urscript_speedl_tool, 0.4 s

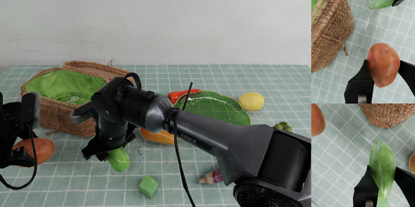R -105 450 316, -18 96 20, 74 0 67, 51. L -286 418 291, 25 96 15, 33 6 -94, 64. Camera 517, 1 68 74, 100 -1 0

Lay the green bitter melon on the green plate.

speedl(in_tool([0.009, -0.001, -0.023, 0.03, 0.01, -0.01]), a=5) # right
rq_move(151) # right
speedl(in_tool([0.006, -0.002, -0.021, 0.00, 0.00, 0.00]), a=5) # left
rq_move(115) # left
